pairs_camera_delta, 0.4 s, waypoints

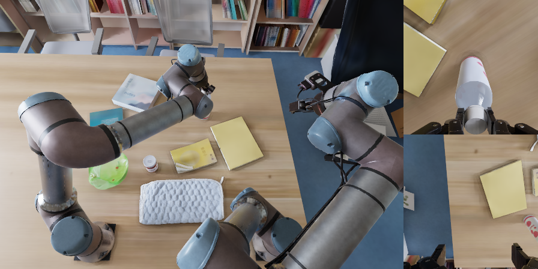R 353 -84 778, -4 3 100, -100 0 -4, 88. L 12 -209 1074, 19 21 96, -82 -51 27, 32. Camera 1037, 2 -50 -86

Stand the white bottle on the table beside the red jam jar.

L: position x=+1 y=-23 z=-39 grip=-32
